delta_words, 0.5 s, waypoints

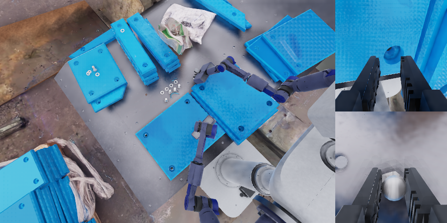R 201 1154 563, -41 88 25, 53 1 85, 15. L 242 1050 154, 37 92 11, 64 -34 69, 15. Camera 1196, -1 97 24, 100 1 0

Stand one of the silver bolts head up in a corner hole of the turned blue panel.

R left 1 up 26 tipaway 0 close 15 L left 64 up 11 away 3 tipaway 8 ccw 6 tipright 21 open 8
